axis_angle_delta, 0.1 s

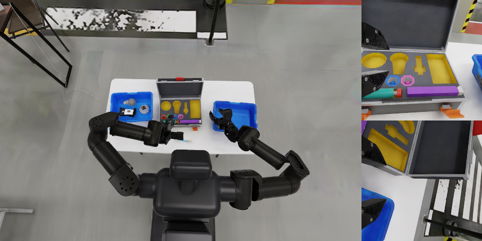R 479 -186 190, 76 29 -57, 36 -93 0, 56. L 415 98 187, 74 -23 -64, -66 -4 -75, 35. Camera 26 19 1330, 31 2 -95, 5 -100 0

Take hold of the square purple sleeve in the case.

right position: 0.0 0.0 0.0
left position: -0.9 -2.5 1.2; rotation: -0.82 -0.56 -0.11 8.7; gripper: 3.7
